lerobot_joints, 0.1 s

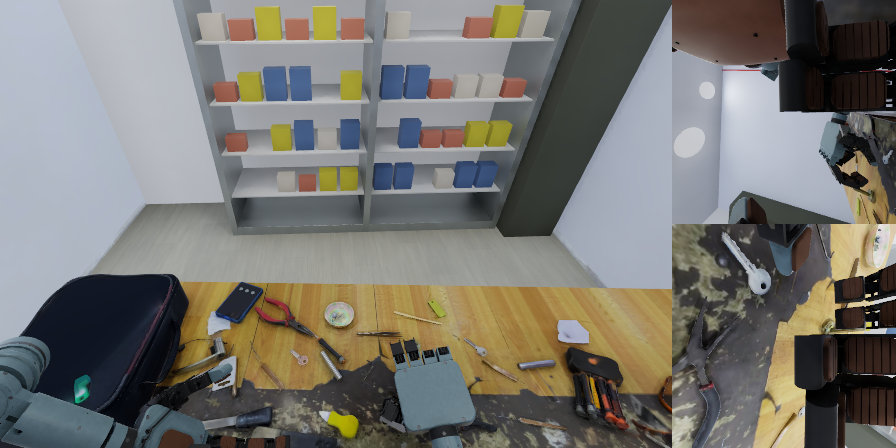R joints 120 -86 -16 90 110 98 85, 365 -132 43, 27 -8 -96, -91 30 -28, 44, tips -73 -73 109, -81 -126 116, -58 -138 114, -14 -81 61, 5 -92 52. L joints -122 -37 -37 123 -84 -61 33, 249 131 190, 22 -76 61, -40 -64 -65, 147, tips -82 47 121, -117 209 88, -93 223 82, -12 82 61, 8 92 53. Torso joints 138. Base. Camera 56 2 666, 79 0 -61, -1 -100 0
{"right_j1.pos": 120.0, "right_j2.pos": -85.9, "right_j3.pos": -16.2, "right_j4.pos": 89.9, "right_j5.pos": 109.7, "right_j6.pos": 98.1, "right_j7.pos": 85.4, "right_grip.pos": 30, "right_thumb_x.pos": -73.3, "right_thumb_y.pos": -72.6, "right_thumb_z.pos": 108.7, "right_index_x.pos": -80.6, "right_index_y.pos": -125.5, "right_index_z.pos": 116.5, "right_middle_x.pos": -58.3, "right_middle_y.pos": -138.1, "right_middle_z.pos": 114.4, "right_ring_x.pos": -14.0, "right_ring_y.pos": -81.1, "right_ring_z.pos": 60.9, "right_little_x.pos": 5.4, "right_little_y.pos": -91.7, "right_little_z.pos": 51.9, "left_j1.pos": -122.1, "left_j2.pos": -37.3, "left_j3.pos": -37.5, "left_j4.pos": 123.0, "left_j5.pos": -84.3, "left_j6.pos": -61.0, "left_j7.pos": 33.4, "left_grip.pos": 100, "left_thumb_x.pos": -82.2, "left_thumb_y.pos": 47.2, "left_thumb_z.pos": 120.7, "left_index_x.pos": -117.5, "left_index_y.pos": 209.4, "left_index_z.pos": 87.6, "left_middle_x.pos": -92.5, "left_middle_y.pos": 222.7, "left_middle_z.pos": 81.8, "left_ring_x.pos": -12.0, "left_ring_y.pos": 82.2, "left_ring_z.pos": 61.0, "left_little_x.pos": 8.4, "left_little_y.pos": 91.7, "left_little_z.pos": 52.9, "t1.pos": 138.1, "forward.pos": 0.0, "left.pos": 0.0, "turn_left.pos": 0.0}

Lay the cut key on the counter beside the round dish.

{"right_j1.pos": 119.5, "right_j2.pos": -85.1, "right_j3.pos": -16.4, "right_j4.pos": 90.3, "right_j5.pos": 109.1, "right_j6.pos": 98.5, "right_j7.pos": 85.7, "right_grip.pos": 31, "right_thumb_x.pos": -73.3, "right_thumb_y.pos": -72.6, "right_thumb_z.pos": 108.7, "right_index_x.pos": -80.6, "right_index_y.pos": -125.5, "right_index_z.pos": 116.5, "right_middle_x.pos": -58.3, "right_middle_y.pos": -138.1, "right_middle_z.pos": 114.4, "right_ring_x.pos": -14.0, "right_ring_y.pos": -81.0, "right_ring_z.pos": 60.8, "right_little_x.pos": 5.4, "right_little_y.pos": -91.7, "right_little_z.pos": 51.8, "left_j1.pos": -122.1, "left_j2.pos": -37.3, "left_j3.pos": -37.5, "left_j4.pos": 123.0, "left_j5.pos": -84.3, "left_j6.pos": -61.0, "left_j7.pos": 33.4, "left_grip.pos": 100, "left_thumb_x.pos": -82.1, "left_thumb_y.pos": 47.1, "left_thumb_z.pos": 120.8, "left_index_x.pos": -117.4, "left_index_y.pos": 209.3, "left_index_z.pos": 87.7, "left_middle_x.pos": -92.4, "left_middle_y.pos": 222.4, "left_middle_z.pos": 82.1, "left_ring_x.pos": -12.0, "left_ring_y.pos": 82.2, "left_ring_z.pos": 61.0, "left_little_x.pos": 8.4, "left_little_y.pos": 91.7, "left_little_z.pos": 52.8, "t1.pos": 138.1, "forward.pos": 0.0, "left.pos": 0.0, "turn_left.pos": 0.0}
